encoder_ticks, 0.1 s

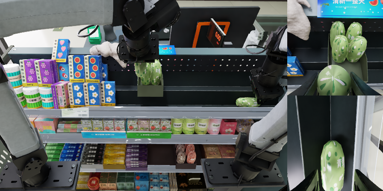R joints -24 78 46 -44 6 68, 233 -402 73, 17 -19 -97, -98 2 -18, 41. L joints -59 94 86 -59 -28 -51, 264 -1 212, 59 -5 -81, -4 -100 3, 35. Camera -232 2 566, 69 -2 -72, -2 -100 1
1774,2938,2573,1544,2112,2818,41,1380,3121,3025,1381,1725,1464,35

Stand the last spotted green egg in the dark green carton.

1768,2931,2577,1551,2107,2814,41,1376,3123,3023,1363,1710,1459,30
